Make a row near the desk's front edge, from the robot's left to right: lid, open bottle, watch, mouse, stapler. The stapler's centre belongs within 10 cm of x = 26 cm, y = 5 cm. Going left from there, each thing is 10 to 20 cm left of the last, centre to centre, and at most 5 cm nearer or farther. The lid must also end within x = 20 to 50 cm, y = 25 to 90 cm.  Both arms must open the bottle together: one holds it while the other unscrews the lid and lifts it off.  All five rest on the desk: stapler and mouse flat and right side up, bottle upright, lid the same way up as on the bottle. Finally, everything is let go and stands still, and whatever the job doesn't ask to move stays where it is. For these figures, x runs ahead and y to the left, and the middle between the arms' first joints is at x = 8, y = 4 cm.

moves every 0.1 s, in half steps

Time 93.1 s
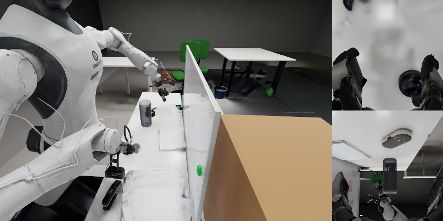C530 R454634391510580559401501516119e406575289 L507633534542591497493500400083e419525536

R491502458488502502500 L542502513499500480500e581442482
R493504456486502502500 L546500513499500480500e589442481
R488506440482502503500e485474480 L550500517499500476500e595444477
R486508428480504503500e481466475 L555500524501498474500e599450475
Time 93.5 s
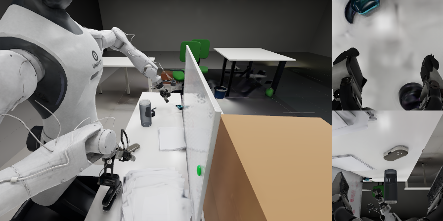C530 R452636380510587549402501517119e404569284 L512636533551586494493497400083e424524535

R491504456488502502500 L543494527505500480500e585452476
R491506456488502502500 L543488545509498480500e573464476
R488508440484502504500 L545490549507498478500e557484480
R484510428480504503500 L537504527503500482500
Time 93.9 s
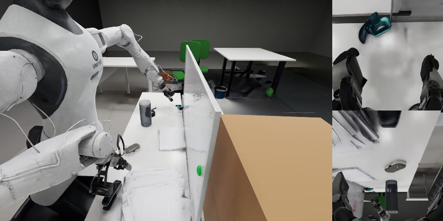C530 R450637369509592539402501519119e402563280 L520635539563578497495500400083e437520531

R491504456488502502500 L516512508500500492500
R489504456488502504500 L520512505500502492500
R488506440484502504500 L536508507500500484500
R488508434484502504500 L536512511500500484500e549522473
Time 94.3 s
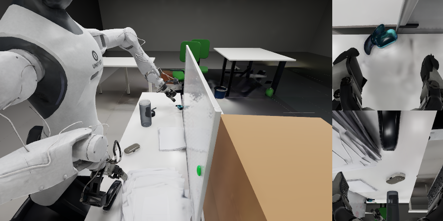C530 R448639358507595529402501520119e401556277 L526636541570571497496500400083e442523529

R491504456490502502500 L520512505500502492500e543514475
R493504464492502502500 L516512506502502494500
R493504466492502502500 L520510507500500492500
R493504466492502502500 L520510505500502494500
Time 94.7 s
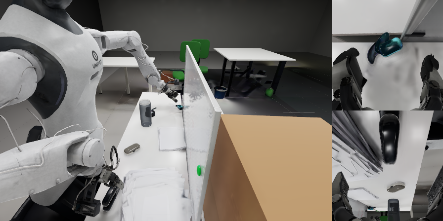C530 R446640350506597522402502521119e401550275 L529638544574567498496501400083e449527525

R495502472 L520506501498502494500e545512467
R497502478496500502500 L518504501498500494500e563508452
R497502482 L510508500
R496502486496502500500 L508504500504504498500
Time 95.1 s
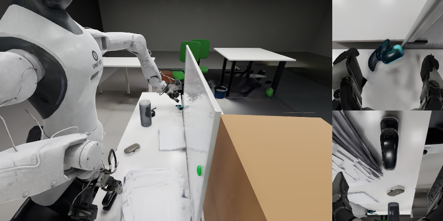C530 R445640346506598520402501521119e401547274 L532639545576564497496500400083e457529518

R496502486 L506500500502500498500e531502471
R498500492 L502500496e531498473
L502500492
L502500496
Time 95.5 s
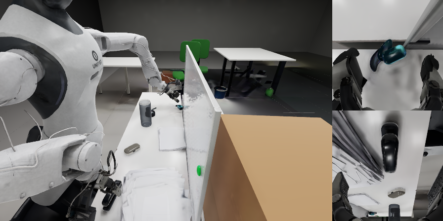C530 R445640344506598519402502522119e401546274 L532639545577564498497501400083e460530515

L504498494
L504498494
L504500494
L502500494
hold
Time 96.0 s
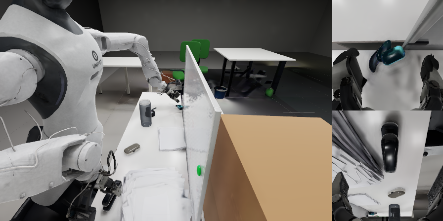C530 R445640344506598519402502522119e401546274 L533639544577564498497501400083e460530515

hold
hold
hold
R500522510498498502460 L514526502512500494500
R499546518496498502460 L528552507522502489500
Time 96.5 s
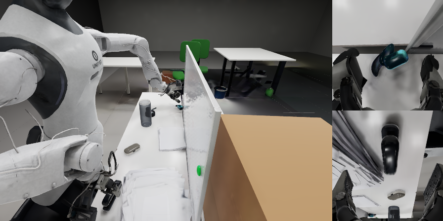C530 R445643345506598517402502521098e401549275 L536641545579561502497507400083e461533514

R499534518500498500460 L514546498514502494500
R499526518500500500465 L504548500
R503530520500500500477 L510548502
R501530524502500502489 L506552496
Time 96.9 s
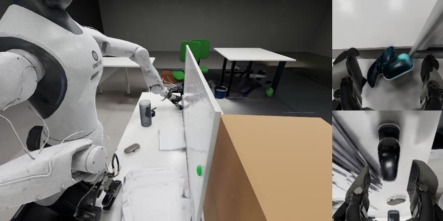C530 R446649349505598517402502521055e400558278 L539650545580560504497511401083e461546510

R502524516 L504542500
R504522514 L500524502
R502520514 L498508500
R502518514
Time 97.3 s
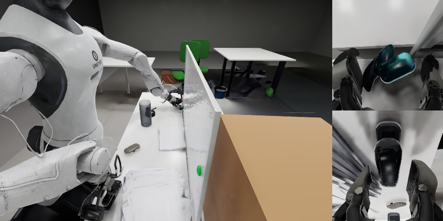C530 R446653352505598518402501521054e401563280 L539654545580560504496511401083e459552508

R502514512
R502512510
R502512508
R502512508
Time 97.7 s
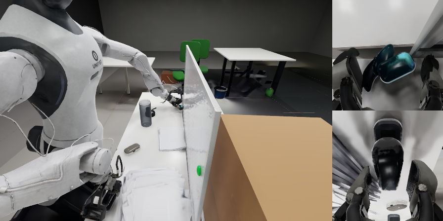C530 R446656353505598518402501521054e401566282 L539654545580560504496511401083e459552508

R502510508
R500508506
R500504502
hold
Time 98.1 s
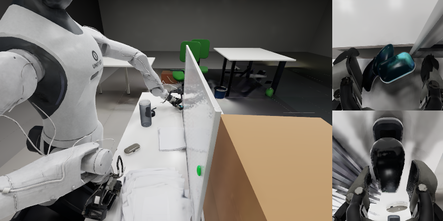C530 R447657354505598518402501521054e401567283 L539654545580560504496511401083e459552508

hold
hold
R500502502500500500460 L500502500500500500460
R500502502500500500460 L500502500500500500460
R500502500500500500471 L500502502500500500464
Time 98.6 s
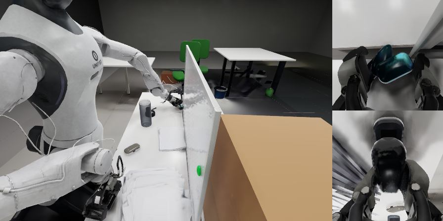C530 R447657354505598518402501521033e401567283 L539654545580560504497511401062e459552508

R500502500500500500480 L498504500500500500473
R500502500500500500480 L498504500500500500473
R498502500500500500480 L498504498500500502473
L498504498
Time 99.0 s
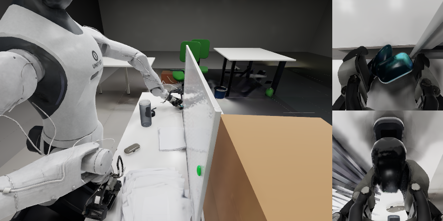C530 R447657354505598518402501521033e401567283 L539654545580560504497511401062e459552508

L498504498
L498504498
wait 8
R500496500 L482476501
R500490500 L466452503
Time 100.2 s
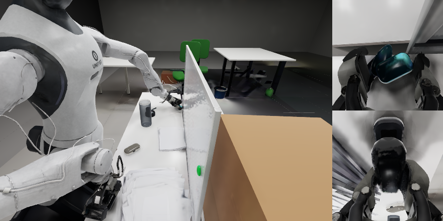C530 R446657354505598518402501521033e401567283 L536653544579562503495511401062e460547509

R500490500 L478452511
R502488502 L488448494
R504486502 L481442473
R504484504 L479432471
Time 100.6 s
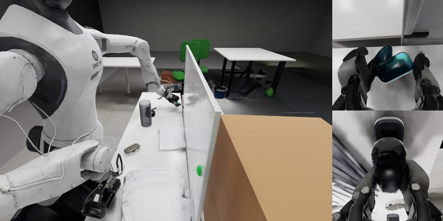C530 R446655355504598518402501520033e401567283 L530644541579562503496511401062e462533513

R504488502 L488452484e485444524
R504488506 L495462470e485454520
R504488510 L495460452
R504486516500498498490 L496456436
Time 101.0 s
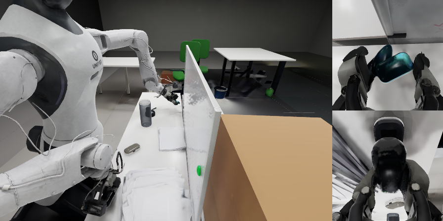C530 R446653356505598517402501520033e401567283 L527637532579562504496511401062e461523515

R504488516 L497468458
R501492518 L501474454
R501492520 L504474442
R501490524 L504472430e494474502
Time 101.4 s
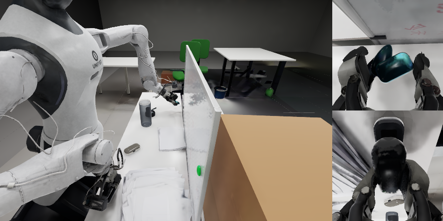C530 R446652359505598517402501520033e402569284 L526633521579562504496512401062e461517514

R501492518 L503478452e492482506
R501494518502498500490 L505478450
R501494522 L506476440
R501494526 L508474424
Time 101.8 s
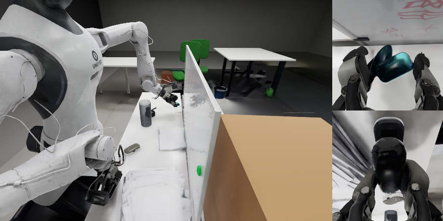C530 R446651363504598517402501519033e403572286 L525630510578562505497511401062e461514514

R501494518 L510480446
R501496518500498500490 L507480448e496494502
R501496520 L506476438e496494502
R501496526 L506474426
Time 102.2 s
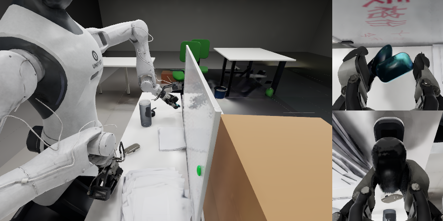C530 R446650366504598517402501518033e404575289 L525627498579562505497512401062e462512513

R502496516 L505480448
R501496518 L504482446
R501498520500498498490e518508507 L500480440
R501498526e520508509 L498480424
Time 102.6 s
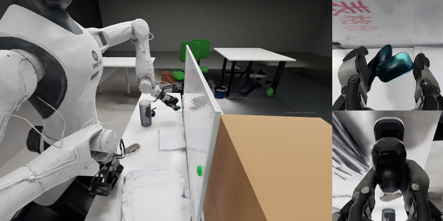C530 R446650370504598517402501517033e405577291 L524624486579561505497511401062e464512510

R504498516 L499486448e502508500
R504496516 L491488448498502498490e500514504
R501498518500498500490 L484490444500502498490
R501498524 L480490429
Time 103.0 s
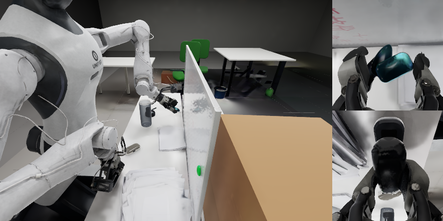C530 R446650374504598517401501516033e407579293 L521623475579561504495512401062e465514509

R501498518 L487492450
R501498518e520502505 L477496453498504498490
R501500520e524504507 L467500449
R503498524500496500490 L458504439498504500490
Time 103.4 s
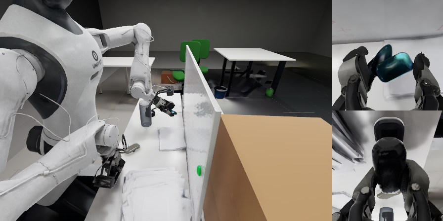C530 R446650377504598517401501516033e410581295 L515623464579561502494512401062e468518507

R501498518 L471502457
R501498518 L465506467498502498490
R499500520 L455510465500504498490e517528474
R501500524e522504511 L441516458e521532467
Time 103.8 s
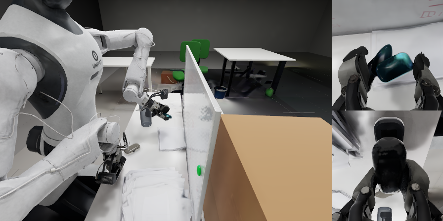C530 R446650381503599517401501515033e412583298 L506625457580561500491511401062e470524504

R502500516e524498503 L463508471
R504500516502498498490 L459514479498504500490
R501500520 L451518477498504498490
R499500524500498500490 L437528474500504500490e505554480
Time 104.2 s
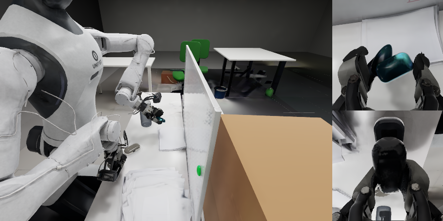C530 R446651385504598517401501514033e415584300 L496628452580560498489511401062e471532501

R502500516 L457518481e507536478
R501502518e524498507 L458524485500504500490
R501504520e528498507 L452532489
R503504522502496498490 L440540488500504500490
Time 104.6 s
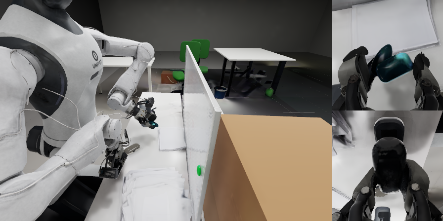C530 R446651388504598517401501513033e419585303 L486634447580560494485511402062e470542498

R502502516 L460526491
R500504514 L464536507
R501508518 L462542503500500498490
R501510520e526500513 L452550509502500500490e454558515
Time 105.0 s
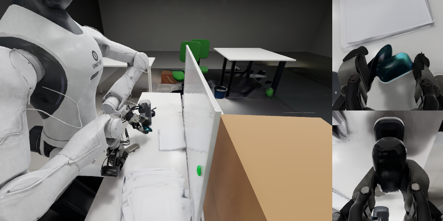C530 R446653392504598518401501512033e420586305 L477641446579560493483510402062e461555504

R500506514e528496507 L468536507
R502506506 L478532511
R502510504 L484530512500500498490
R502510504 L484528512
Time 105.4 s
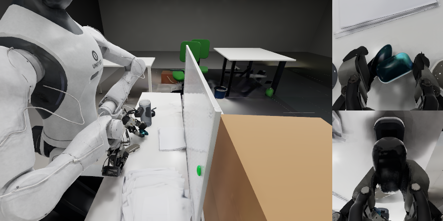C530 R446655393504598517401502512033e423585306 L471648447579561493483511402062e455562504

R500506504e516496502 L488522508
R498504504e520492501 L492518506
R502504502 L494514506
R502504500 L496510506
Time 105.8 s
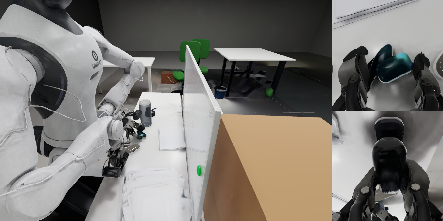C530 R446656393504598518401502512033e425585306 L468652448579561492482511402062e453565503

R502502502 L500508504e482508511
R502502504 L502506502e482508511
L500508510
R500502502e518492501 L500508510
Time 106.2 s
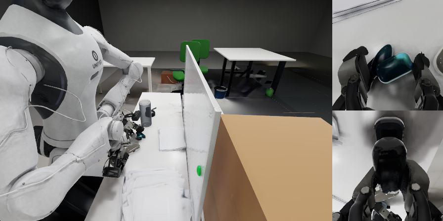C530 R446657393504598518401502512033e426585306 L466654448579561492482511402062e451567504

Re522490499 L502504506
L504500504
L506500504e492500510
L506500504e492500510
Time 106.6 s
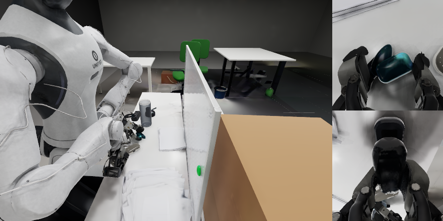C530 R446657394504598518401502512033e428584306 L466654448579560492482510402062e450567505

L504500508
L504500508
L504500506
L504500504
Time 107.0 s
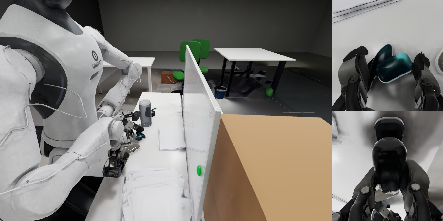C530 R446657394504598518401502512033e428583306 L467654448579560492483511402062e449567505

hold
hold
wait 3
R500500500498500500524 L500500500500502500520
R500500500498500500524 L500500500500502500520
